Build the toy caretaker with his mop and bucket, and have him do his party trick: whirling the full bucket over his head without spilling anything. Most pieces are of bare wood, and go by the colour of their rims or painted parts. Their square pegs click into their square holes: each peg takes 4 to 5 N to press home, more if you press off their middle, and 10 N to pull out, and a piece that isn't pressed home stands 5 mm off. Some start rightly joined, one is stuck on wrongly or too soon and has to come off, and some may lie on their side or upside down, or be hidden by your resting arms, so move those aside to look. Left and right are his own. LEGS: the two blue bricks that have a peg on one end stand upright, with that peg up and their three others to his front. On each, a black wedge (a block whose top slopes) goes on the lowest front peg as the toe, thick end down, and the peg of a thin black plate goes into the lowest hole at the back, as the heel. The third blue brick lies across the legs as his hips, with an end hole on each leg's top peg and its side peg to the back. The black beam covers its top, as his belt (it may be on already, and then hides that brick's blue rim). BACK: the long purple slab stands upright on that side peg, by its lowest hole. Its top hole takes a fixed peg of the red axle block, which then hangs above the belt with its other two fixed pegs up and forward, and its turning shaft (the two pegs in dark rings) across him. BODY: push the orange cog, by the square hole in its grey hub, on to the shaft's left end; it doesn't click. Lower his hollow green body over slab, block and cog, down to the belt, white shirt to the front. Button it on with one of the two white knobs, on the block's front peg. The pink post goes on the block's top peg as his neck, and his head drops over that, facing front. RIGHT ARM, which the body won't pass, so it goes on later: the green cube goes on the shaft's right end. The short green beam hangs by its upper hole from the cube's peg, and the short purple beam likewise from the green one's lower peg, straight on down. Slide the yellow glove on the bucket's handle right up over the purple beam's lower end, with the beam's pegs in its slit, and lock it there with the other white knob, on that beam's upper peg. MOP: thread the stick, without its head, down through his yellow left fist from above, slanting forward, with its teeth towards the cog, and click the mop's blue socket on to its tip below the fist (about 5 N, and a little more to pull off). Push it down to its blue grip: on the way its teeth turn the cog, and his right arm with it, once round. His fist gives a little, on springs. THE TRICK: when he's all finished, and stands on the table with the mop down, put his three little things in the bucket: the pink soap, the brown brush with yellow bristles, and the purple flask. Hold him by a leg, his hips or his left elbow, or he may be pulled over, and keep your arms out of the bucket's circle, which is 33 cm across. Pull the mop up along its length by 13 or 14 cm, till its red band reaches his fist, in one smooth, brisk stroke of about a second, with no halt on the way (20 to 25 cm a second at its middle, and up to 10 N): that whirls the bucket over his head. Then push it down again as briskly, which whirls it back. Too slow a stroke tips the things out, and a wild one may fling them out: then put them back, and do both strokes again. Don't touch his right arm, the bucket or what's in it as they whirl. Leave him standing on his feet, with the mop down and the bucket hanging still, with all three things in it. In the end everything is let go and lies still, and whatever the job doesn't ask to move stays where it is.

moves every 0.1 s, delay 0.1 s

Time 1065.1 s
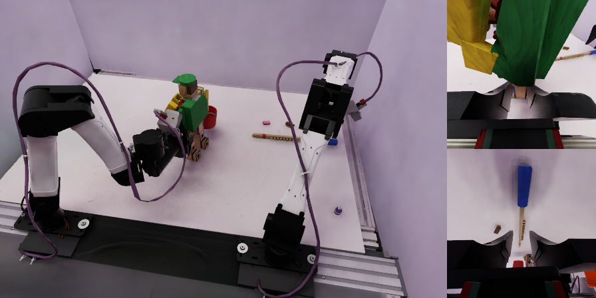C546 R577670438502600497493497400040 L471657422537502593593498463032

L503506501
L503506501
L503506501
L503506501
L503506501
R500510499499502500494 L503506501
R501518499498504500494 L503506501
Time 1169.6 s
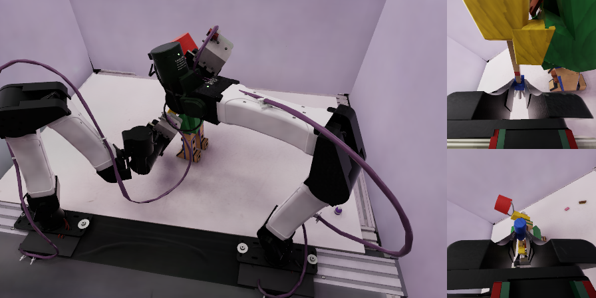C546 R483599413519513597582552477022 L450654424518505598582555482022

L504490499501502497490
L504491499501502497490
L504491499501502497490
L504491499501501497490
L504491499501501497490
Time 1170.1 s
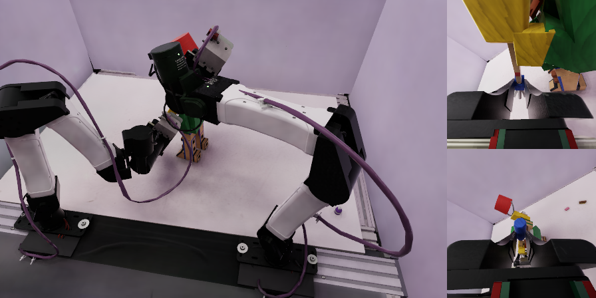C546 R483599413519513597582552477022 L450654424518505598582555482022

L504491499501502497490
L504491499501502497490
L504491499501502496490
L504491499501501496490
L504491499501501496490
L504491499501501497490
L504491499501502497490
L504491499501502497490
